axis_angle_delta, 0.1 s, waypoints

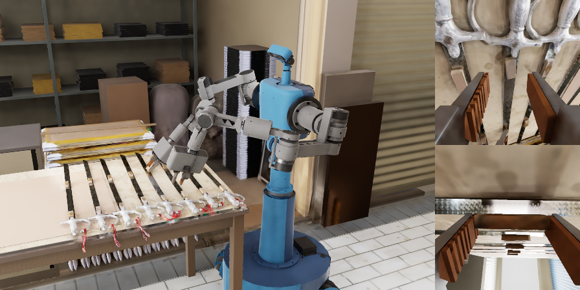R 618 -155 25, 69 2 -73, -3 100 -1, 47. L 582 223 112, 30 -31 -90, 95 5 30, 26. Camera 950 1673 806, -32 -88 -34, -94 35 0

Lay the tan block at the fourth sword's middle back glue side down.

right position: 0.0 0.0 -0.2; rotation: 0.27 0.20 -0.94 0.2; gripper: 4.1
left position: 0.1 0.0 -0.1; rotation: -0.93 0.33 0.17 0.1; gripper: 2.6
